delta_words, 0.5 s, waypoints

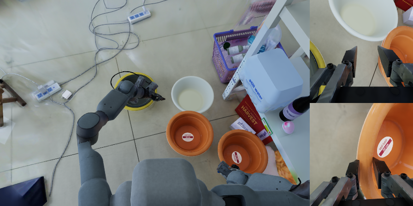R 435 1409 224, 20 92 34, 58 -39 71, 21. L 48 1345 652, 68 71 18, 60 -40 -69, 34. Camera 1576, 0 91 42, 100 0 0

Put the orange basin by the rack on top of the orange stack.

R left 41 up 109 away 14 ccw 13 tipleft 1 close 21 L left 1 ccw 1 open 1
